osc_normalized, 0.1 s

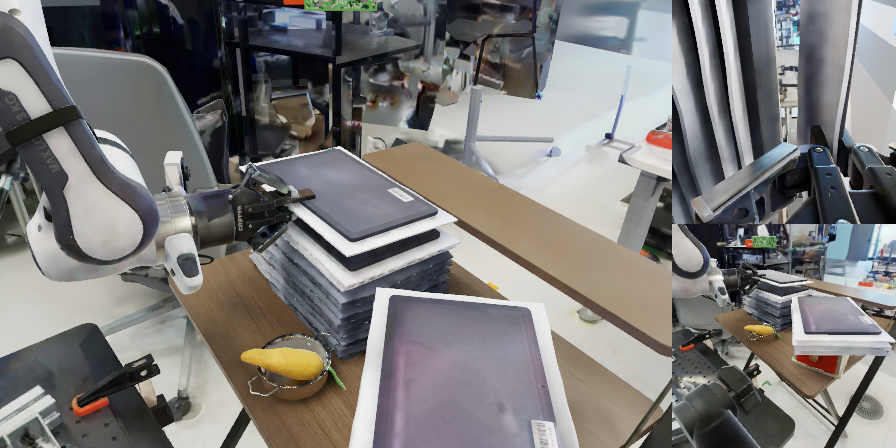R 614 167 190, 99 -14 -4, 4 -5 100, 13. Camera 240 -432 572, 50 70 -51, 81 -58 0

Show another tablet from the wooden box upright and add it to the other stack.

[0.002, 0.000, -0.020, 0.002, 0.018, -0.006, 1.00]
